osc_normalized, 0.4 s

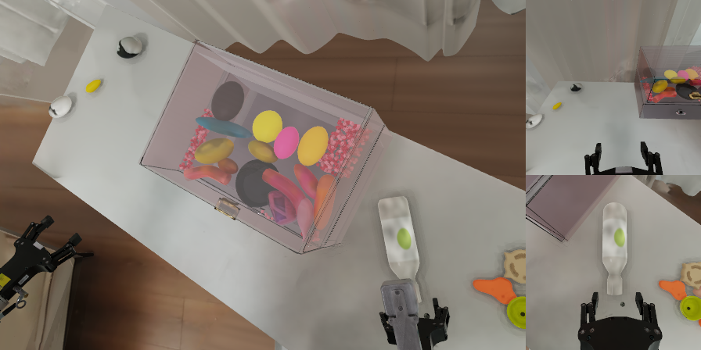R 160 -165 73, 46 10 -88, 21 -98 0, 65. L 252 442 249, 74 -29 -60, -37 -93 0, 69. Camera 300 -198 847, 10 38 -92, 5 -93 -37

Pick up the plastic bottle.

[0.048, 0.026, -0.142, -0.002, 0.005, 0.000, -0.56, 0.000, 0.000, 0.000, 0.000, 0.000, 0.000, -1.00]
